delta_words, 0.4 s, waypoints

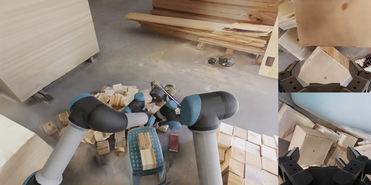R 60 1008 634, -51 86 0, -76 -45 -47, 85. L -3 1042 702, 4 100 -3, 72 0 69, 85. Camera 1226, -2 71 71, 100 2 0

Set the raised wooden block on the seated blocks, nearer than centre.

R left 5 down 75 away 4 tipaway 4 ccw 1 tipright 2 open 1 L right 2 down 19 away 3 tipaway 3 cw 4 tipright 3 open 1
